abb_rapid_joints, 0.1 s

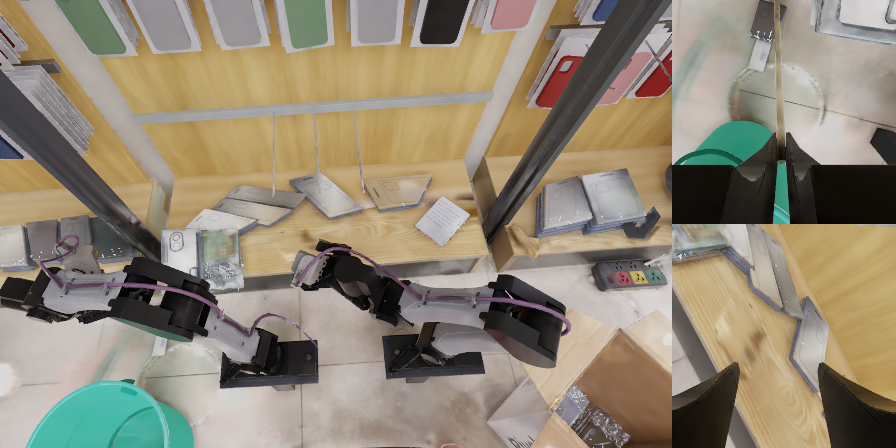R joints 63 64 19 28 18 -32, 211 71 422, 68 67 -29, 68 -45 58, 59. L joints 78 104 81 -55 25 59, 120 537 394, 45 10 -89, 27 -96 3, 5. Camera -180 24 1282, 48 0 -88, -5 -100 -2
T_ROB_R: MoveAbsJ [63.0,64.1,18.5,27.8,17.7,-31.7], vmax, fine, tool0;
T_ROB_R: g_MoveTo 59.0;
T_ROB_L: MoveAbsJ [77.8,103.7,81.0,-55.2,24.9,58.7], vmax, fine, tool0;
T_ROB_L: g_MoveTo 5.5;

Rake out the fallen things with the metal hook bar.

T_ROB_R: g_MoveTo 59.4;
T_ROB_L: MoveAbsJ [76.2,99.6,84.4,-58.4,25.8,48.1], vmax, fine, tool0;
T_ROB_L: g_MoveTo 0.0;
